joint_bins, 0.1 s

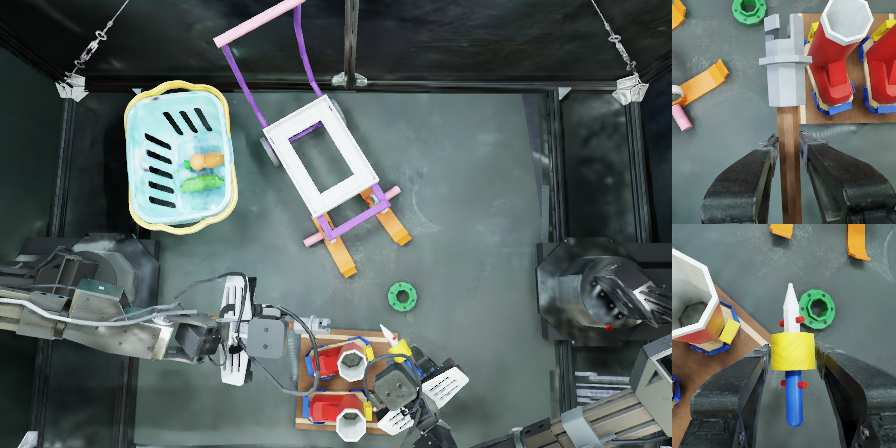R joints 36 16 14 -41 76 98, -108 -97 114, 61 23 -76, 61 -75 26, 32. L joints -14 -15 41 17 29 -27, -59 108 171, 0 -60 -80, -100 0 0, 12. Camera 3 7 866, 15 2 -99, 1 -100 -1

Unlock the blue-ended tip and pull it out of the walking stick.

129 132 127 131 130 144 0 128 128 128 128 128 128 0
